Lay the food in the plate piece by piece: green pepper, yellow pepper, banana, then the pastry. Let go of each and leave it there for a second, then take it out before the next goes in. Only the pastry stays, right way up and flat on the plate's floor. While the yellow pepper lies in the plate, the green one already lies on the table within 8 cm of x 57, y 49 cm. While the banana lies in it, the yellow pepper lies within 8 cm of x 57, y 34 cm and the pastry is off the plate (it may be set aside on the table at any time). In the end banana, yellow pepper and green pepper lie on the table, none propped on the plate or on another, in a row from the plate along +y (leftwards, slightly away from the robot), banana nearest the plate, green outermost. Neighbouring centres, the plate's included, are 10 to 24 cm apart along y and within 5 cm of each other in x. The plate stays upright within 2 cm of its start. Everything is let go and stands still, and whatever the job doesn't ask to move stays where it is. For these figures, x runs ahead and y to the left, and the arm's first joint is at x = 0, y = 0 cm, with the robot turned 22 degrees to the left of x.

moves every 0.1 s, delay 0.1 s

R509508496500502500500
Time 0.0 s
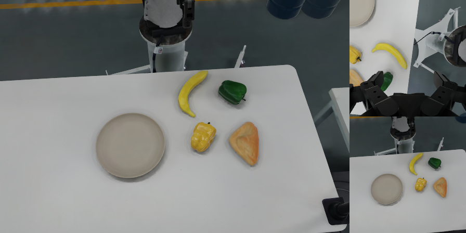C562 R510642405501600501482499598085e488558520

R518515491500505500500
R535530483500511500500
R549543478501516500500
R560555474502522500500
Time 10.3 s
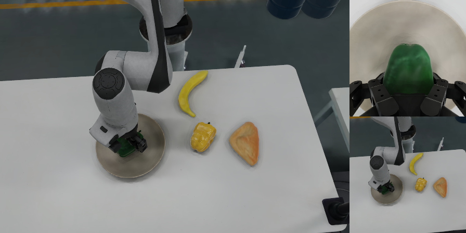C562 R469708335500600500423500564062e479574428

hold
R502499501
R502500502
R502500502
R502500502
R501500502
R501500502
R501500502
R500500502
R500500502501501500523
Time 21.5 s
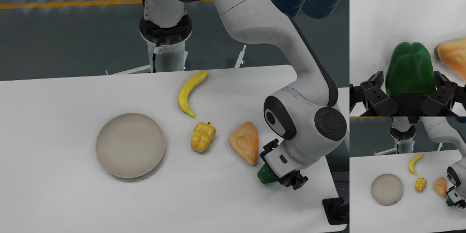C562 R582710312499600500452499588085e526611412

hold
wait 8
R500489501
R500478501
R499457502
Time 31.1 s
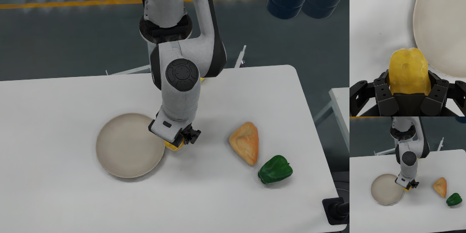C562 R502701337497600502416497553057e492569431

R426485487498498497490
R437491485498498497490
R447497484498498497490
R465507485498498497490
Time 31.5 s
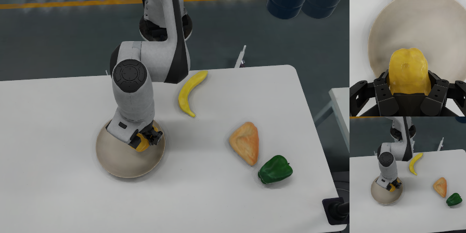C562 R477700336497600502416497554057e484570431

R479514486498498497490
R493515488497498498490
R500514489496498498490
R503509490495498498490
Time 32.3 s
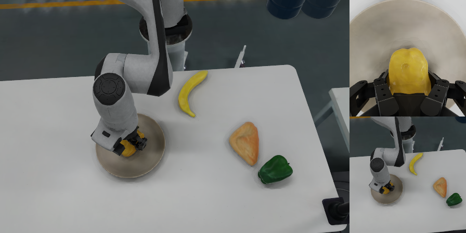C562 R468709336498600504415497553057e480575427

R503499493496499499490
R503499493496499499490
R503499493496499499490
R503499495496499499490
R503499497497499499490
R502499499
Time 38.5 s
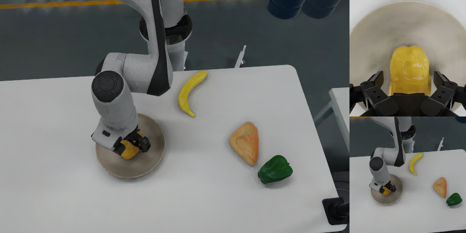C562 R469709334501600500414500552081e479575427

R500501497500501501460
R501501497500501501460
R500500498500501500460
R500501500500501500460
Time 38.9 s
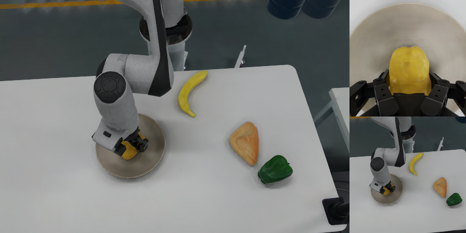C562 R469709334499600500415500552059e480575427

R499501500500500500460
R499501500500500500460
R499501500
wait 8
R500490503
R501479505
R514465501500501500490
R527452498
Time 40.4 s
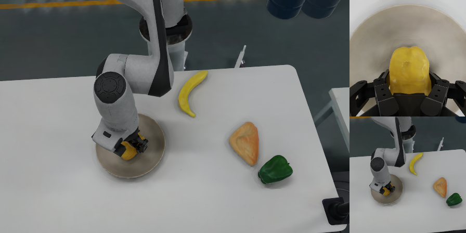C562 R469709333499600500415500552058e480575427

R551451491501510499490
R572455487501517499490
R585468485501528499490
R591479485501535498490
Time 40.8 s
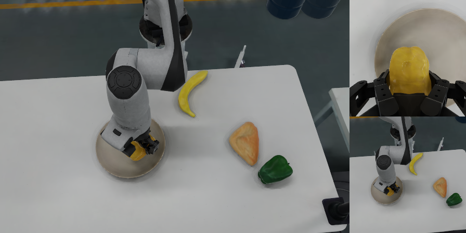C562 R481699328498600498421500561058e485572429

R589487486502542498490
R585491485502547498490
R582494482502548498490
R582495480502548497490
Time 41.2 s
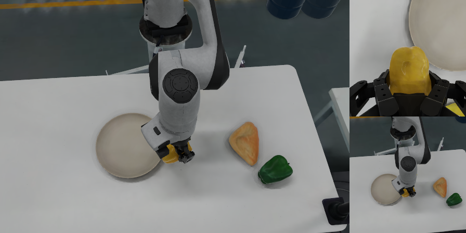C562 R508696323497600498452500588058e496574426

R583497477502542497490
R584498474502537497490
R572508477502526497490
R560518480502517497490
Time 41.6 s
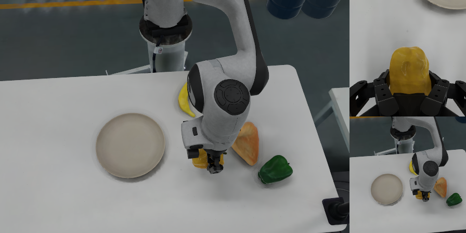C562 R535697316497600499494501600058e508582421

R539526487502510497490
R523529491502506497490
R511524495502504497490
R507517496501503497490
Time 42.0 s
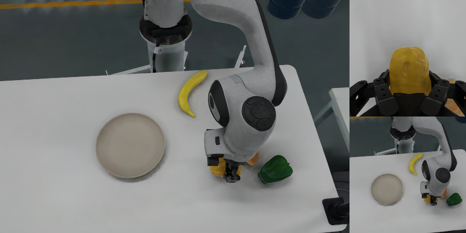C562 R543706314496600500500500600058e513589417

R506510499501502496490
R507505502500502496490
R508501502500502496490
R508501503500502496490
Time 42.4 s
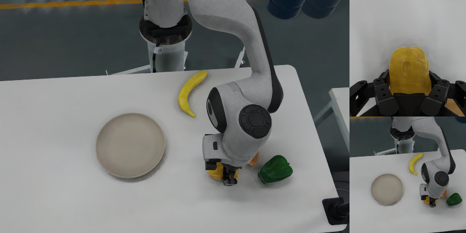C562 R542710313496600500501500600058e513593415

R508501504501502496490
R508500504501502496490
R507500504501502497490
R507500504501502497490
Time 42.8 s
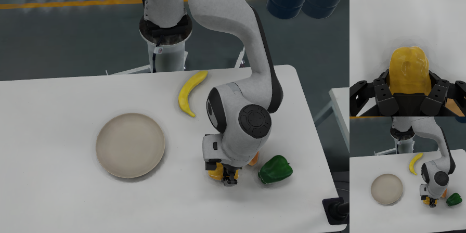C562 R542711313497600500502500600058e513593415

R507500504501501497490
R506500504
R505500504
R503500504
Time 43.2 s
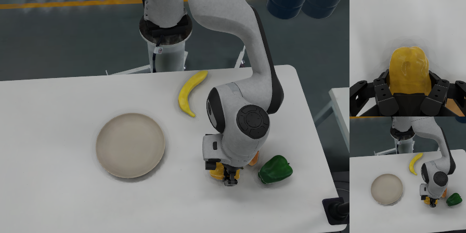C562 R544711313499600500504500600058e514593415

R501500503
R499500503
R498500503
R498500503
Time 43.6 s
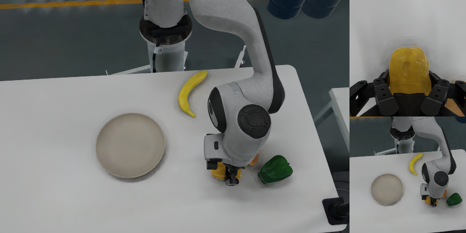C562 R545711314500600500503500600058e514593415

R498500503
R498500503
R498500503
R498500503
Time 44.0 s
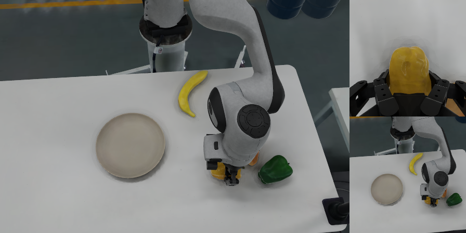C562 R545711314500600500503500600058e514593415

R498500502
R499500502
R499500501
hold
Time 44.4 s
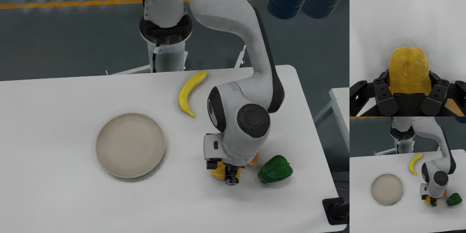C562 R544711314500600500503500600058e514592415

hold
R499500501500500500527
R499500501500500500527
R499500501500500500527
R500497497500500500520
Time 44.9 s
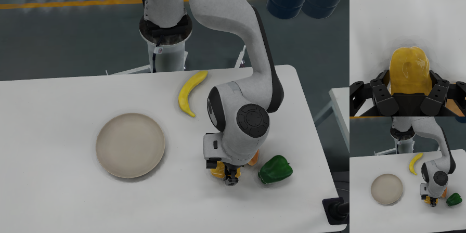C562 R544712316499600501503499600069e514592415

R501492492499500500512
R502491491
R502492492
R501494494
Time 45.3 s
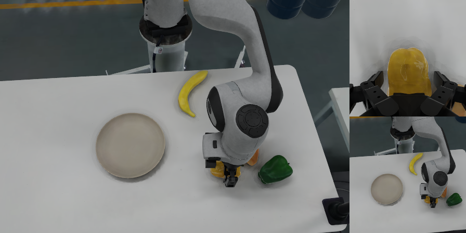C562 R544712315499600501503499600085e514592415

R501496496
R500499499
hold
hold
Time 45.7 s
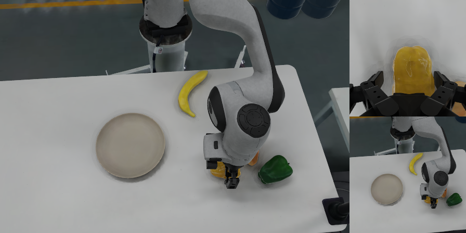C562 R544710314499600501503499600085e514592415

R500502501
hold
hold
hold
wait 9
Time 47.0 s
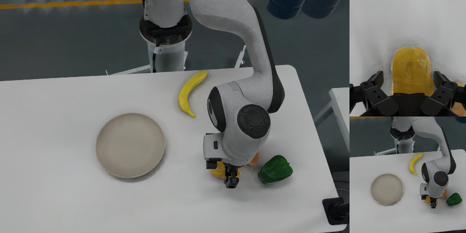C562 R544711314499600501503499600085e514592415

R500488498
R500476498
R499454501
R498434505
R492427522500498500500
R486428537500496500500
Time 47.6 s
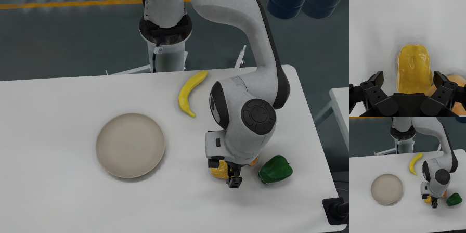C562 R545700313499600500503500600085e513588418

R477449563501489500500
R469470584501484500500
R464487599501477500500
R461495605500473500500
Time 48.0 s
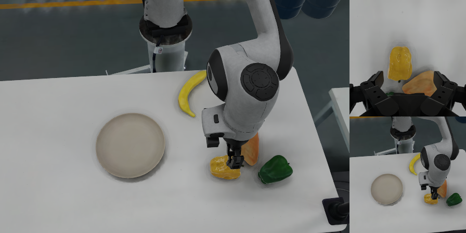C562 R540685324499600501492499600085e509574428

R461497608499468500500
R460495608499465500500
R461494607498464500500
R461493605497463500500
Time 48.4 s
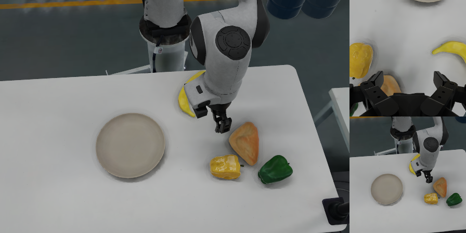C562 R531686349499600503461497592085e504561445

R462499602497464499500
R463506600497466499500
R469520584497470498500
R476531568497474498500
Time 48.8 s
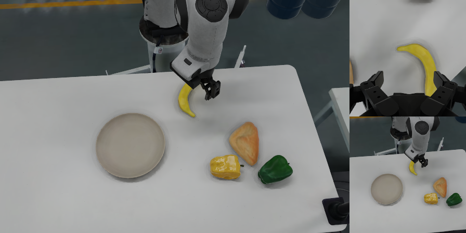C562 R521688375498600503430497571085e500553462

R484534545497480498500
R490533527498486498500
R493521514498492498500
R495512507498496499500
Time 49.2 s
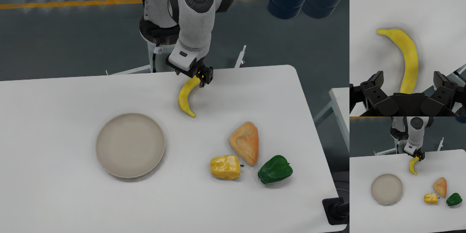C562 R517697388498600501416498555085e499552467

R496505504
R496502504
R496501504
R496501504
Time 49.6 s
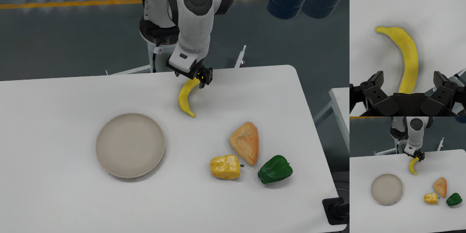C562 R517699388499600501415498553085e499552465

R496501505
R496501505
R497499504
R499498502
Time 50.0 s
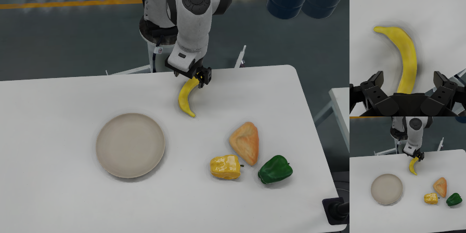C562 R516700389499600500415499553085e499552465

R500497501
R500496500
R501497500
hold
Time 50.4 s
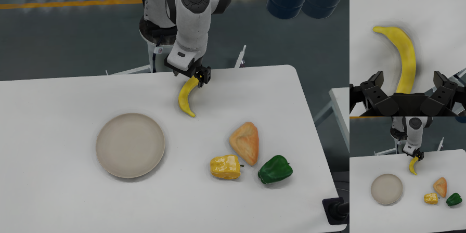C562 R516699389499600499415500553085e499552466

hold
hold
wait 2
R502510498501500500491
R503519495501500500491
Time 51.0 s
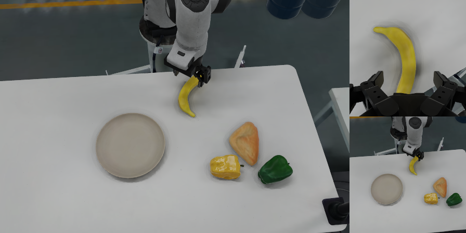C562 R516699389499600499415500553084e499552466

R503526495501500500485
R503532495501500500491
R502532495500500500491
R501530495
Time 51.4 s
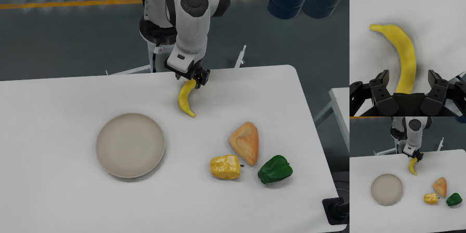C562 R516703390499600500415500553066e499553462

R500525496
R499521497
R498515496
R498511496
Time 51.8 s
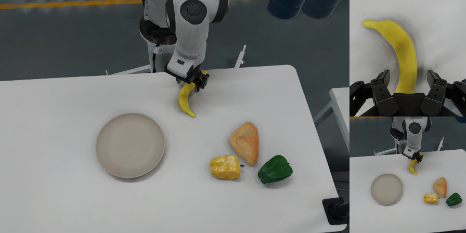C562 R516709390500600500415500553064e500555456

R499508495
R499506495
R499506495
R499506495
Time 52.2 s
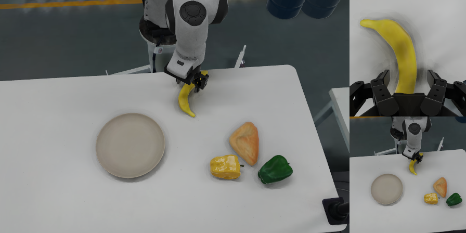C562 R516710390500600500415500553064e500555454

R499506495500500501460
R500505496500500501460
R501503496500500500460
R501501496500501500460
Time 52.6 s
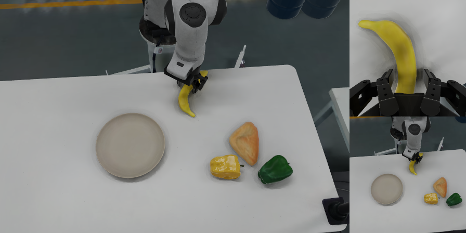C562 R515711390499600500415500552047e500556453

R501500498500501500460
R501499499500500500467
R500499501500500500470
R500499501500500500471
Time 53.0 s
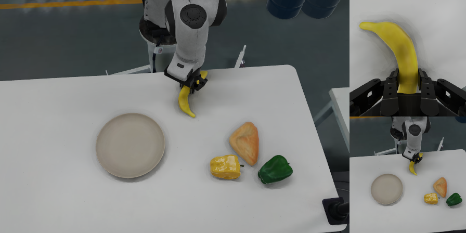C562 R516712389499600499415500553029e500556453

R500499501500500500471
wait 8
R500488503
R499477505
R492461498
R485447492
R470447475
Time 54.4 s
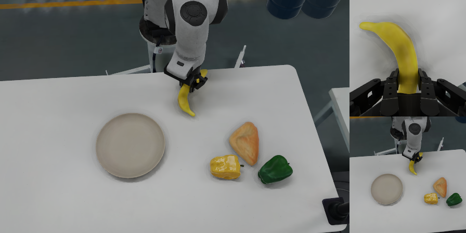C562 R514706388499600500415499553029e499554457

R458452460
R447468450
R441483445
R441496444503498498490
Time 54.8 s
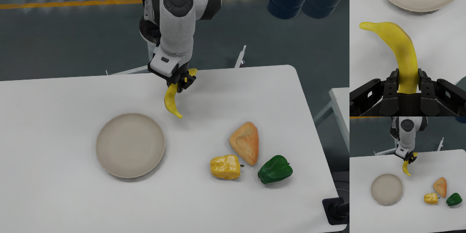C562 R502693377498600497416499554029e496552463

R443504442503498498490
R445509439503498497490
R447510436503498497490
R448511433503498497490
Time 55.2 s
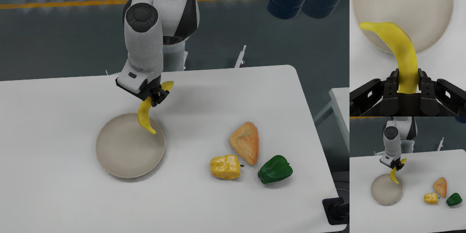C562 R482691362497600497416499554029e492556454

R449512431503498497490
R458521439502498497490
R467530448502498497490
R482537464502498497490
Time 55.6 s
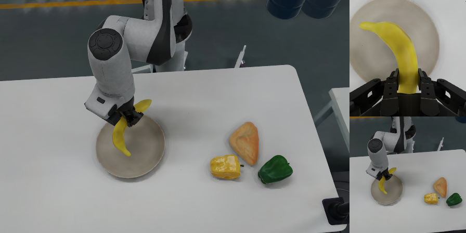C562 R463694343496600498416498554028e487564440

R493540476502498497490
R501536485502498496490
R504530489500498497490
R504523492499498497490
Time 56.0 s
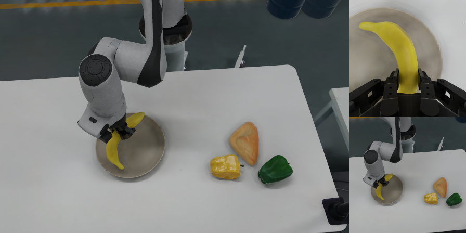C562 R460704340497600501416497554028e485570431

R505518495499498497490
R505512496499498497490
R505507495498498497490
R505505494498498497490
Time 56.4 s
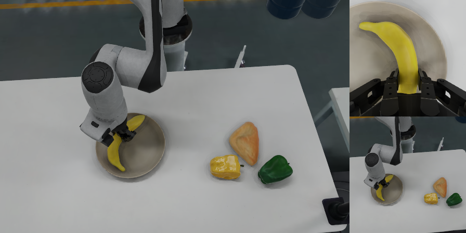C562 R460707340497600502416496554028e485572429

R505504494498498497490
R505504495498498497490
R505504495498498497490
R505504496499499497490
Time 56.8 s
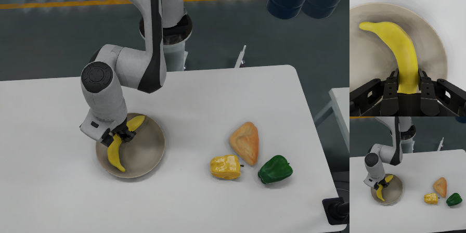C562 R460708340498600501416498554028e485572429

R504503497
R502502497
R501500497
R500500498
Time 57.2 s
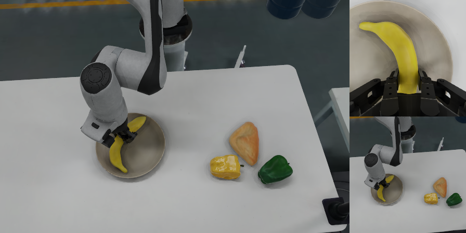C562 R461709339500600500415500553028e485573428

hold
hold
hold
hold
R500500501500500500536
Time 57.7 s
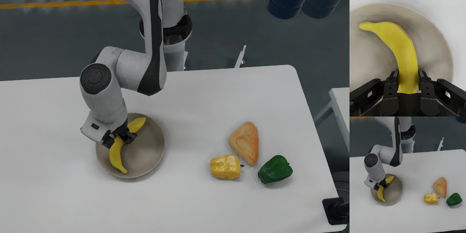C562 R461709339500600500415500553028e485573428

R500499501500500500536
R500499501500500500536
R500499501500500500527
R500500501500500500518
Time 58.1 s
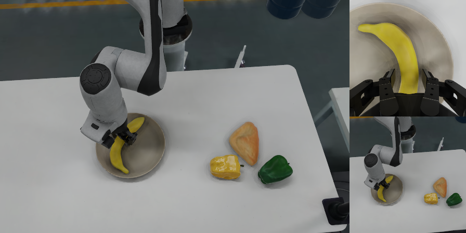C562 R461709339500600500415500553050e485573428

R500500501500500500509
R500499501
R500499501
R500500501
R500500501
R500499500
R500499500
R501500500
R500491500500500500506
R500482501500500500506
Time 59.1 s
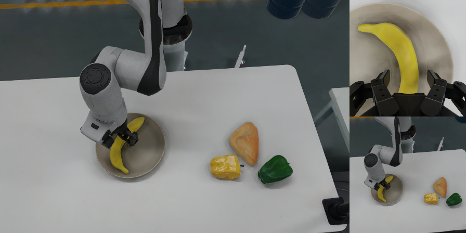C562 R461709339500600500415500553064e485573428

R500475501500500500521
R500470502501500500516
R501476504501500500515
R500484505501500501506
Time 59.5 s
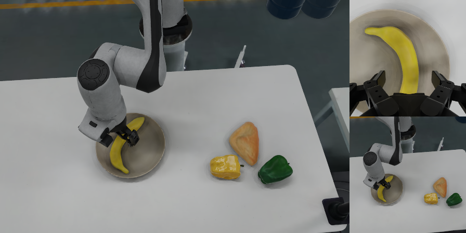C562 R461704338500600499415501553082e485571430

R500491505
R500497507
R500498507
R500498507
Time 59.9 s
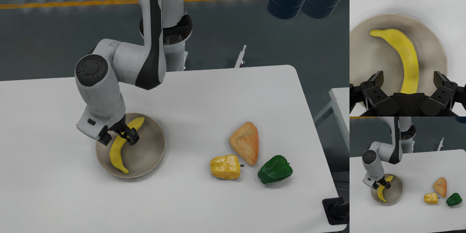C562 R461701337500600498415501553085e485570431

R500498507
R499497505
R499497504
R499497503
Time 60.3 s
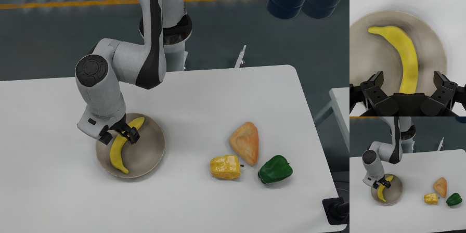C562 R462701338500600499415501553085e485570431

R499498502
hold
hold
hold
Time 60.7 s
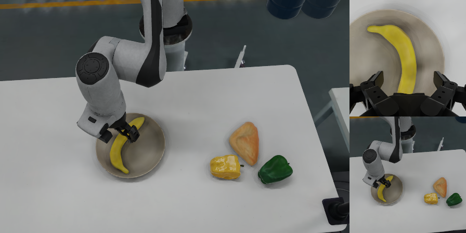C562 R461700339499600500415500553085e485569432

hold
hold
hold
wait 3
R500510496500499500488
